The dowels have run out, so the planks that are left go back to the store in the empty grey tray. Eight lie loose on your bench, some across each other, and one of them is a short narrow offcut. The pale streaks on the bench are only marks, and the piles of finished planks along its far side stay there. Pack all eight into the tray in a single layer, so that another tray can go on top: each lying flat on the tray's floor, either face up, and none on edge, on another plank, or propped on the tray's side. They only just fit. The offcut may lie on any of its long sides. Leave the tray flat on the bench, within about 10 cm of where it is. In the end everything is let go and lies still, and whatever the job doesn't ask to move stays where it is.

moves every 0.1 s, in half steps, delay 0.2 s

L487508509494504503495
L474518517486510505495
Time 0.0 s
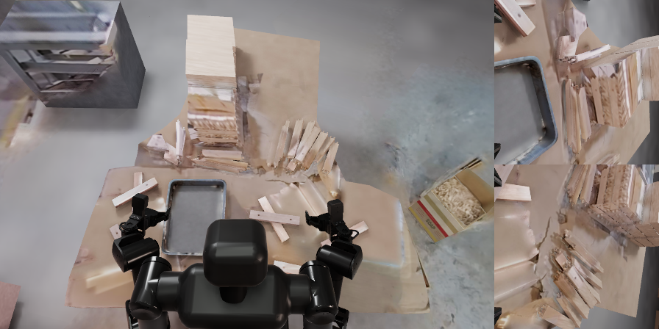C561 R577792363476556579596501529108e568787248 L415792365522557579596502472108e424789253

L463524526481514508487
L457526533479514510490
L451530535477516512484
L449532535477518514489
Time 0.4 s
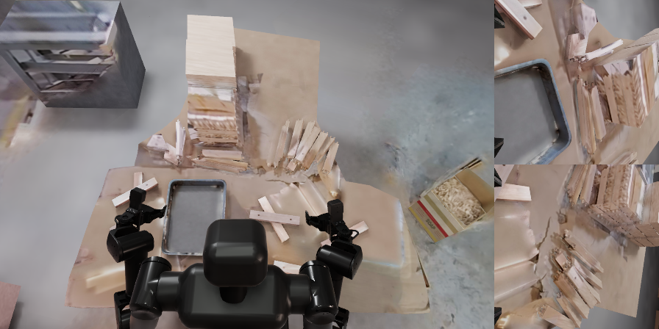C561 R577792363476556579596501529108e568787248 L409796369525566571594503465099e412787259

L445532536475518515484
L447532536475518515489
L448532538478518516484
L449534535478518516489
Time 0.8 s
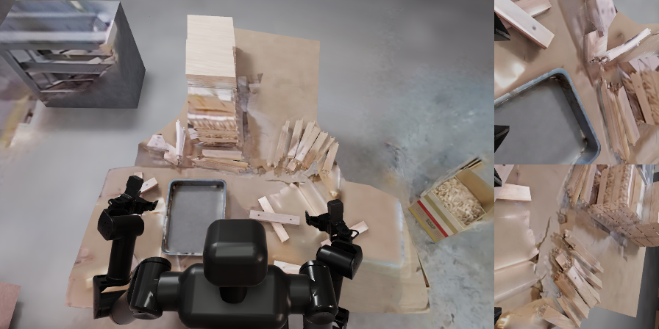C561 R577792363476556579596501529108e568787248 L399802375526579555588504453081e395778270

L447532536478518518491
L447532536478516518500
L447532536478516518500
L447532536480518520500
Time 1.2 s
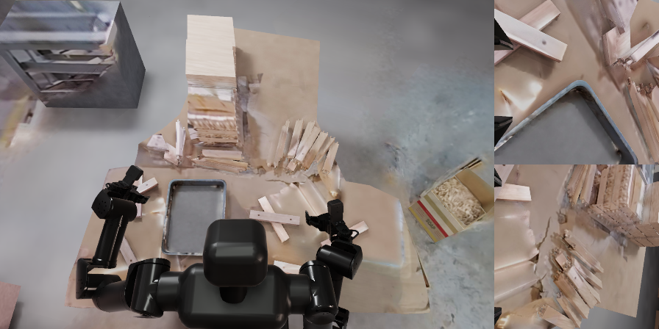C561 R577792363476556579596501529108e568787248 L389809382521590539581506441067e384768282

L446530538480518522500
L445530536480518520500
L468516523489510511500
L470514521491508511500
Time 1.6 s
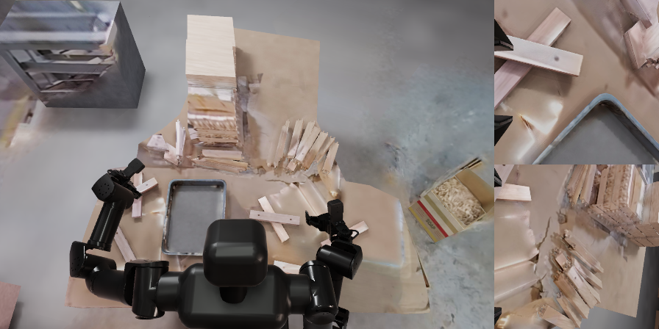C561 R577792363476556579596501529108e568787248 L378816389512597523571508430066e381760295

L468518521490512515500
L468518521489510513500
L483508514495506507500
L487506511495504507500
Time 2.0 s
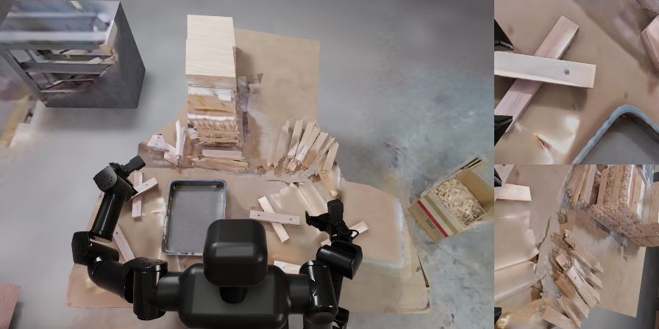C561 R577792363476556579596501529108e568787248 L371820393504599515565508424066e383757303

L485508512495506507500
L487510513495506507500
L485506512497504506500
L491506509496504504500
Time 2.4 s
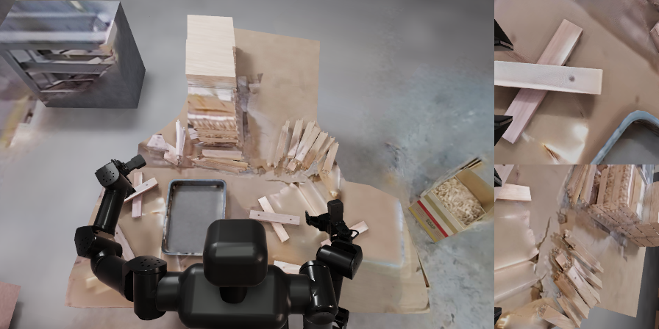C561 R577792363476556579596501529108e568787248 L368822395500599511561509421066e385756308

L491504507
L495504507498502502500
L493502507498502504500
L493504507496504504500
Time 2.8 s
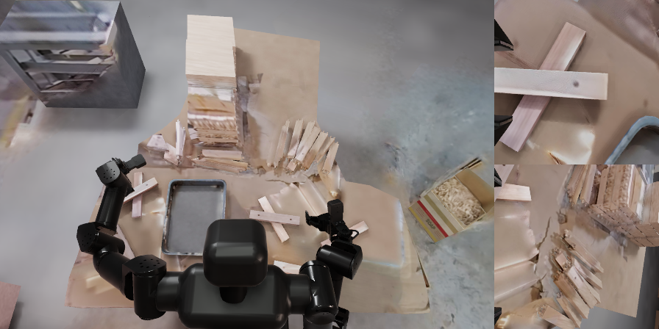C561 R577792363476556579596501529108e568787248 L366823397497600509559509420066e387755311

L495502507
hold
hold
hold
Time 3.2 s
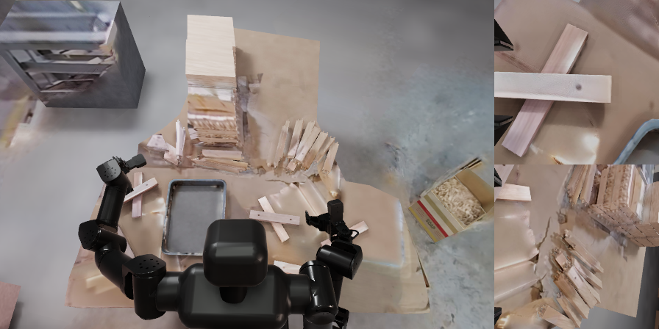C561 R577792363476556579596501529108e568787248 L365824398495600507558508419066e388755313

hold
L502516502
L502532504500502502500
L504550504
L504558504500504500500
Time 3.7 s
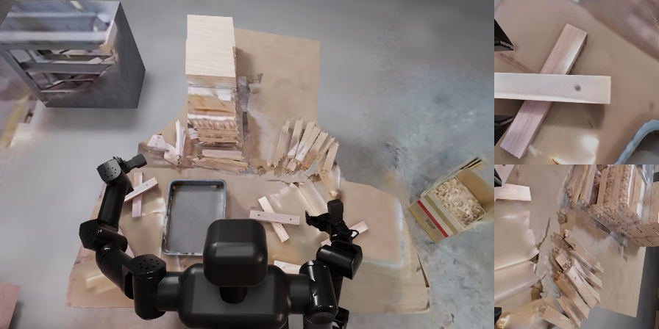C561 R577792363476556579596501529108e568787248 L365826398495600507557509418066e389755314

L504558502
L502548500
L502540502
L500526502500502500500
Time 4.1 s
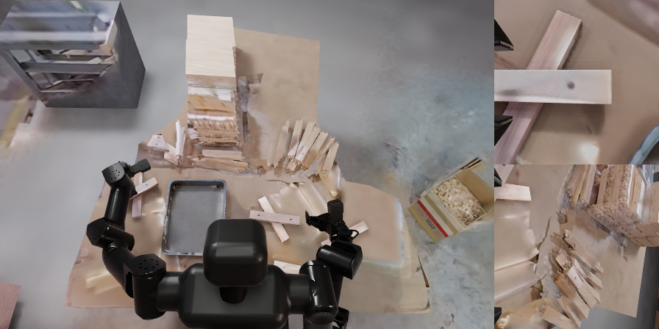C561 R577792363476556579596501529108e568787248 L366837399495600507555509417066e393758316

L500520502
L498518502
L500518500
L498514500
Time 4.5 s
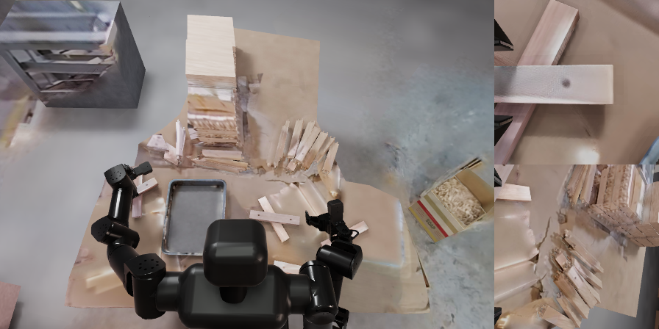C561 R577792363476556579596501529108e568787248 L366842399495600507554509417066e397758319

L498512500
L500510502
L500508502
L500510502
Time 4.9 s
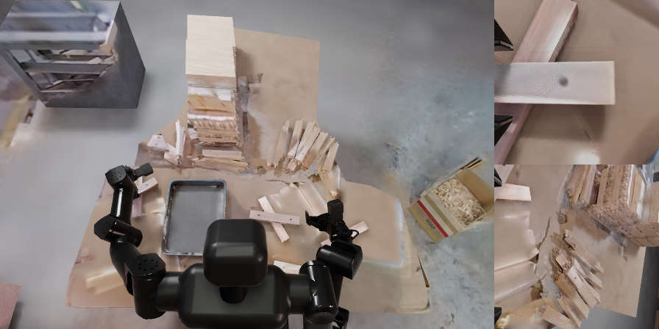C561 R577792363476556579596501529108e568787248 L366845399495600507554509417066e399758321

L498508500
L500504500500498500460
L498500502500498500460
L500500502500500500471
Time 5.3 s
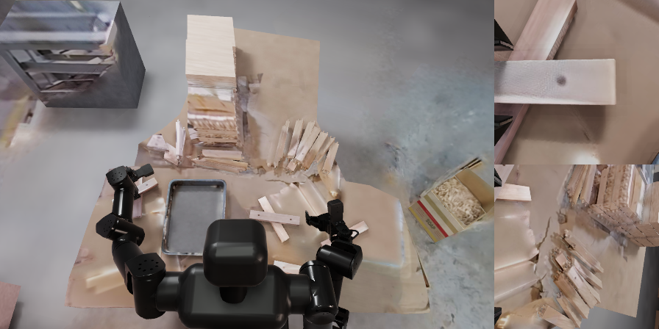C561 R577792363476556579596501529108e568787248 L366847399495600507555509417061e400758322

L500500500500500500485
L500500500500500500485
L498500500500500500485
hold
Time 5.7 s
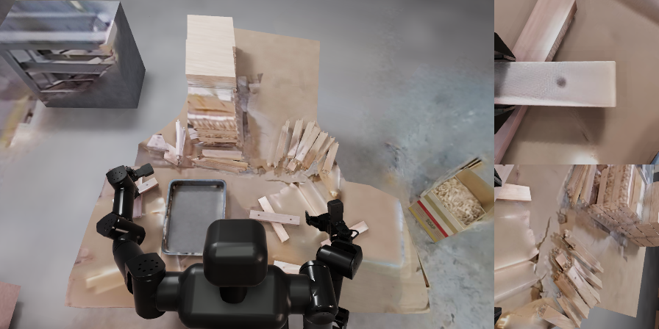C561 R577792363476556579596501529108e568787248 L366847399495600507555509417043e401758323

hold
hold
hold
L500482500
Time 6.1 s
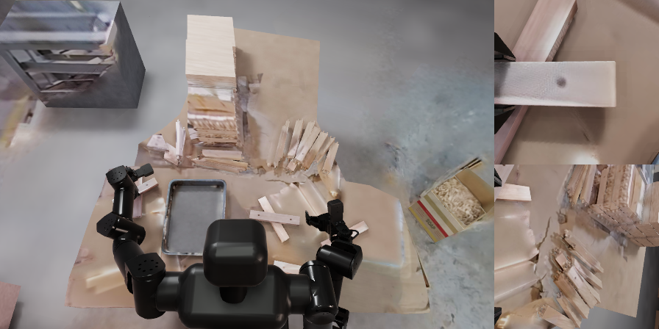C561 R577792363476556579596501529108e568787248 L366847399495600507555508417043e400758323

L500466500500504500490
L504452500
L510444499498506500490
L534456502500510500490
L555474504500512498490
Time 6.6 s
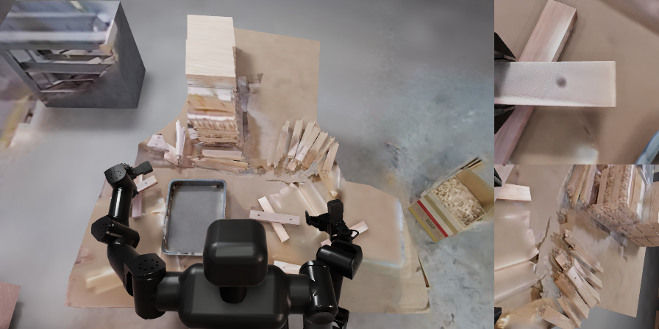C561 R577792363476556579596501529108e568787248 L367840399495600506553508416043e396758319

L570494501498514498490
L569500503498514500490
L573506502498514498490
L573508502498514498490
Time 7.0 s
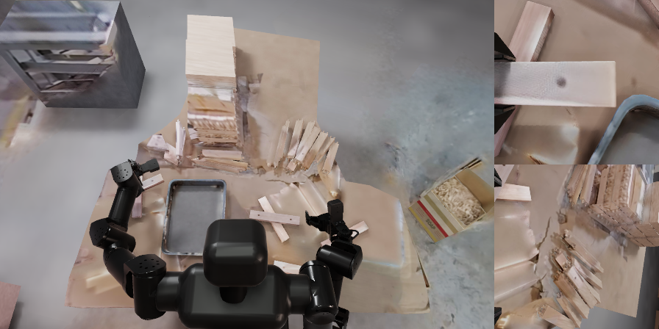C561 R577792363476556579596501529108e568787248 L377835400496600506546507412043e394759315

L570506501498514498490
L572506500498514498490
L573506502498514498490
L573508502498514498490
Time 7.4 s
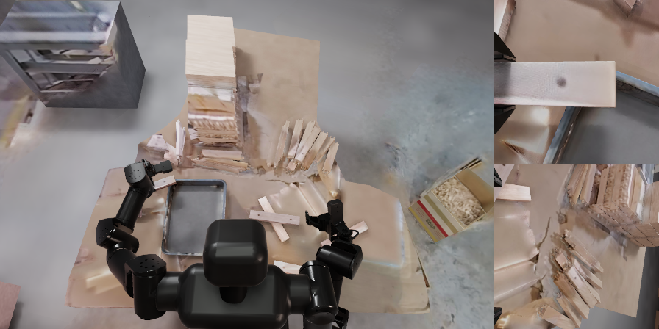C561 R577792363476556579596501529108e568787248 L391835401498600505538506407043e396762315

L571508503498514500490
L571506503498514500490
L573504504498514498490
L571504505498514498490
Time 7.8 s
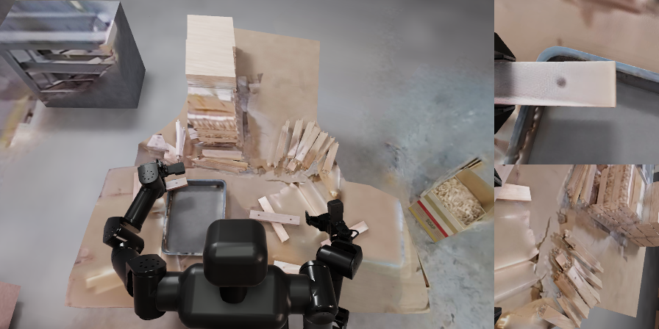C561 R577792363476556579596501529108e568787248 L405837402498600504528504404043e400764317

L571504505498516500490
L573504504498516500490
L573504506498516498490
L571504507498516498490
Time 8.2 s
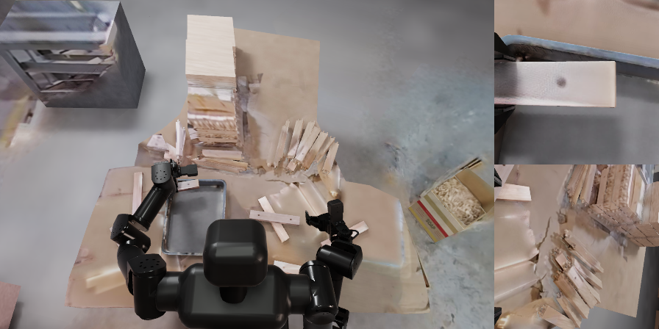C561 R577792363476556579596501529108e568787248 L419838402499600503518503402043e405766319

L541502504498508500490
L536502502498506500490
L536504502498508500490
L546504501500510498490
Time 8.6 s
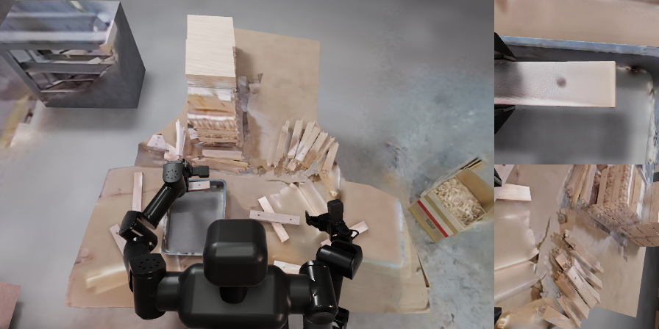C561 R577792363476556579596501529108e568787248 L431839403499600501510501400043e411767322

L524502501
L518500502500504500490
L520502502
L524500501498504500490
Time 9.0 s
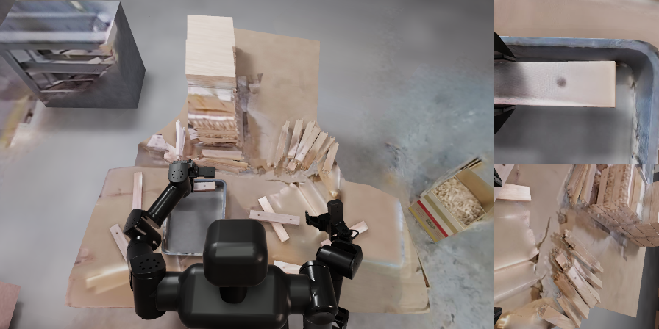C561 R577792363476556579596501529108e568787248 L437840404500600501505501400043e414767323

L518500500498504500490
L514500503
L512502501500504500490
L512500501
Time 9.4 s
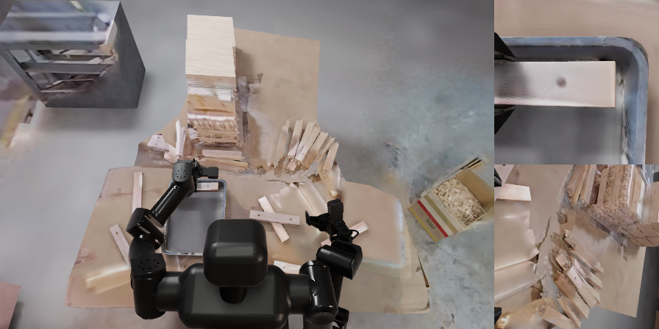C561 R577792363476556579596501529108e568787248 L441840404500600500503500400043e416767324

L510500501
L510500503
L508500501500502500490
L504498502
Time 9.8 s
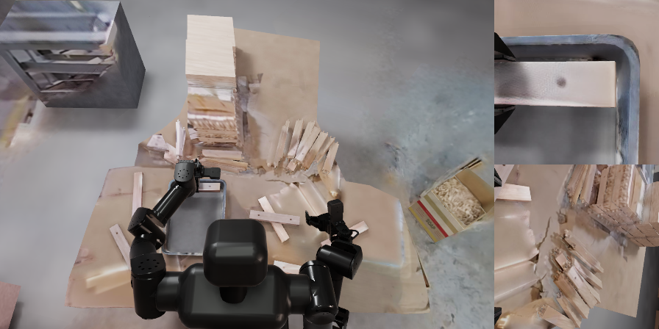C561 R577792363476556579596501529108e568787248 L443841404500600500501500400043e417767325

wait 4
L500502498
L501506494
L501512492
L499518492
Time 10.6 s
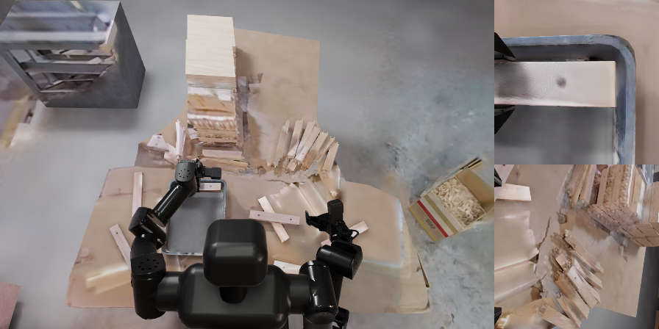C561 R577792363476556579596501529108e568787248 L444840404500600500500500400043e418767325

L497520494
L500520496
L500522496
L502522496
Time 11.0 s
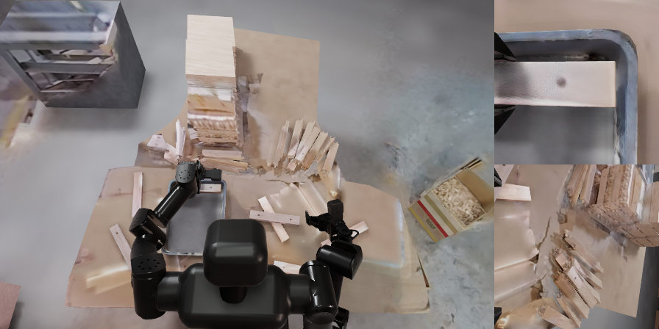C561 R577792363476556579596501529108e568787248 L444843403500600501500501400043e418768324

L502522496
L502522496
L500520496
L500518496
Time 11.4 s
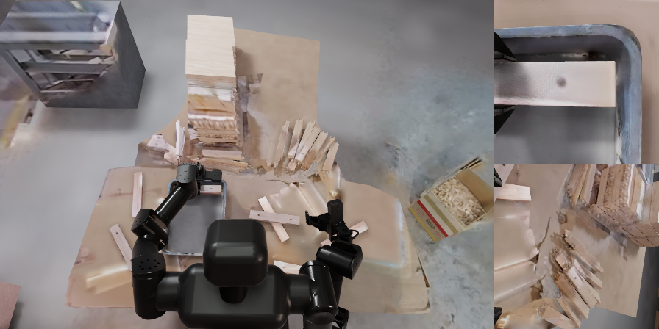C561 R577792363476556579596501529108e568787248 L444847403499600501500501400043e420769324

L502516496
L502514496
L502514496
L500514496
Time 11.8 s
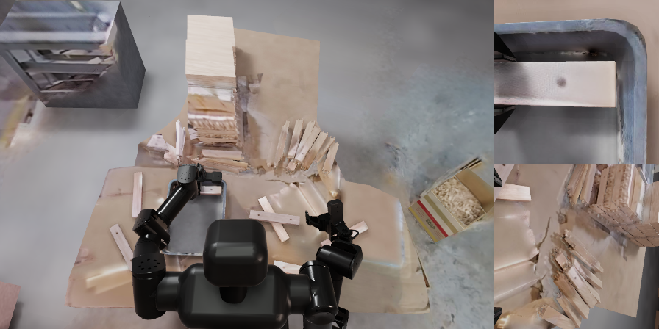C561 R577792363476556579596501529108e568787248 L444849403499600501500501400043e421769325

L500514496
L500510496
L500506496
L500504496
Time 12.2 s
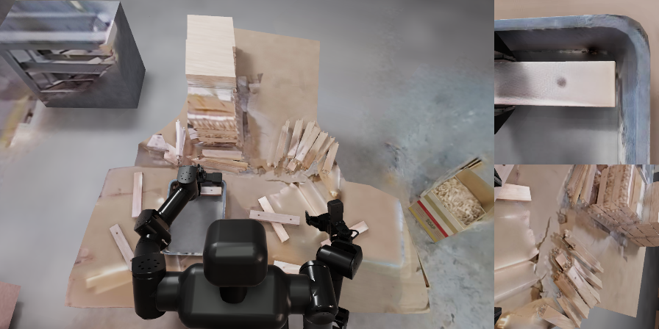C561 R577792363476556579596501529108e568787248 L444851403499600501500501400043e422769325

L500504496
L500504496
L500504496
L500504496
L500504496
L500504498500500500514
L500504498500502500508
L500502498498502500506
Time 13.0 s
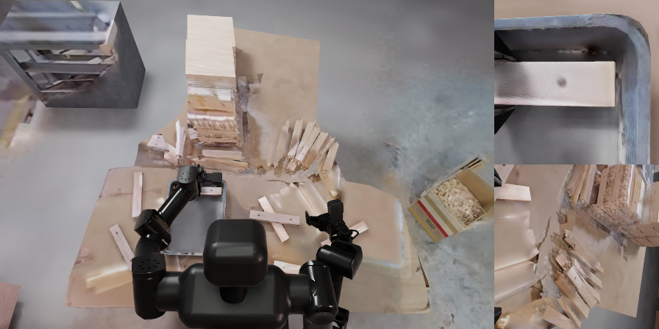C561 R577792363476556579596501529108e568787248 L444851403500600501500501400043e422769325

hold
L500496502
L502496504
L502478504502500498500
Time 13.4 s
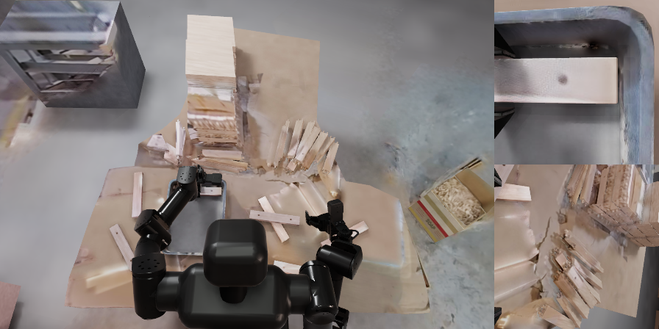C561 R577792363476556579596501529108e568787248 L444852403500600500499500400050e422769325

L500462502
L502444502502500496506
L508438499502502496506
L526438495501502492507
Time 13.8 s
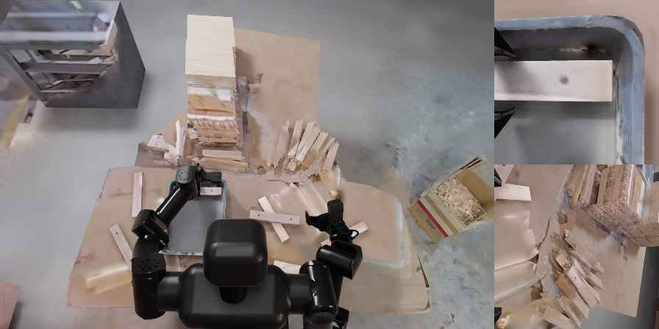C561 R577792363476556579596501529108e568787248 L444847402501600499499499400051e420769324

L541446488501502490500
L554462480501502488500
L560474478501502488500
L564480473501502486500
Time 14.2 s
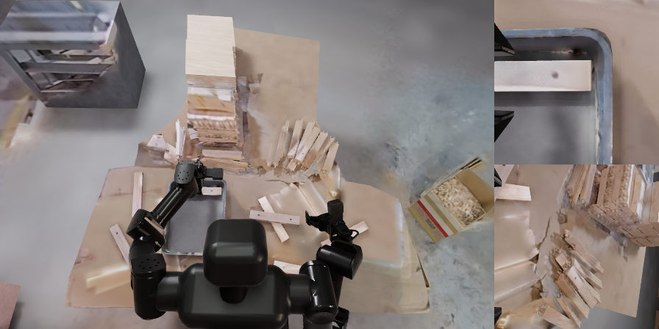C561 R577792363476556579596501529108e568787248 L450836400507600500498500400057e416769322

L570478473501504486500
L568480473501504486505e504506496
L568480475501504486505e504504498
L564482475501502488505
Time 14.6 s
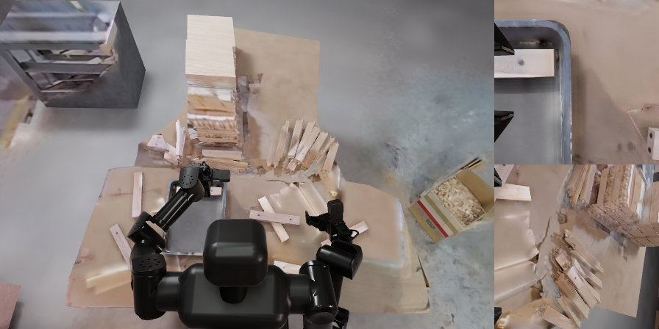C561 R577792363476556579596501529108e568787248 L463832395517599499497500400058e417772320

L568484475501502488500
L570488473499504486500
L568488475501504486500
L568490475501502486500
